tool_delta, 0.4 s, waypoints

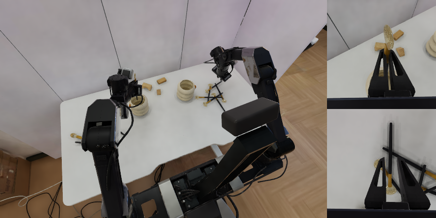R 352 723 713, 22 92 33, 62 13 -77, 20. L -136 577 542, 20 35 91, 98 0 -21, 7. Camera 802, 0 83 55, 100 0 0

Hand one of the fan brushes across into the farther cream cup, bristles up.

R503504544499479500501 L437500522500489500493
